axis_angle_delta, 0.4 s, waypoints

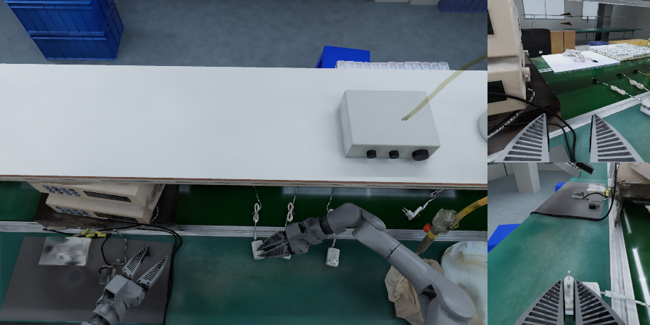R 349 -6 58, -23 79 -57, 97 26 -2, 13. L 307 336 151, 83 -40 -38, -43 -90 1, 61. Camera 67 43 1278, 46 2 -89, 3 -100 0

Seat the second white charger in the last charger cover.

right position: -0.3 0.0 -1.2; rotation: -0.82 0.26 0.52 0.4; gripper: 0.0
left position: 0.0 0.0 0.0; gripper: 6.2
